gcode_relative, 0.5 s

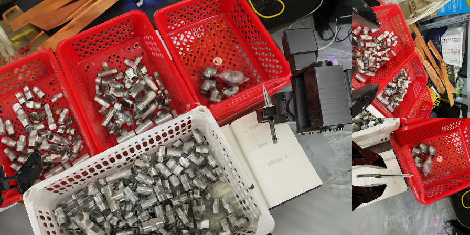R 368 -216 134, 24 -1 -97, -6 -100 0, 9. L 382 322 183, 79 -26 -56, -31 -95 0, 82. Camera 164 31 806, 33 -5 -94, -16 -99 0

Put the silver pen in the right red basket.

T1 G91 G1 X70.6 Y22.0 Z-0.5 A0.1 B-1.5 C3.9 S0.0
